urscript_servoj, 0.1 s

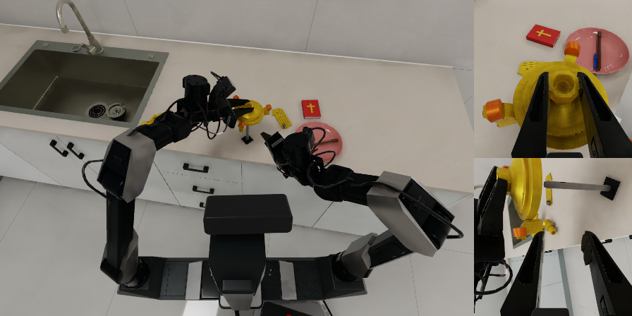R joints 46 90 -47 -19 -16 84, 320 -87 150, 82 42 -38, -23 -37 -90, 32. L joints -32 120 -97 -4 -33 13, 419 -38 187, 36 -89 -27, -93 -38 0, 27. Camera -115 -7 798, 50 1 -87, -2 -100 -2
servoj([0.7987, 1.5703, -0.8284, -0.3303, -0.2780, 1.4589]) # right
rq_move(179) # right
servoj([-0.5559, 2.0896, -1.6988, -0.0754, -0.5684, 0.2315]) # left
rq_move(190) # left

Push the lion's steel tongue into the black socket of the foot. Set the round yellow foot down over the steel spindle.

servoj([0.8811, 1.6637, -0.9165, -0.2380, -0.4856, 1.5288]) # right
rq_move(182) # right
servoj([-0.5523, 2.0914, -1.6466, -0.1212, -0.5777, 0.2308]) # left
rq_move(255) # left
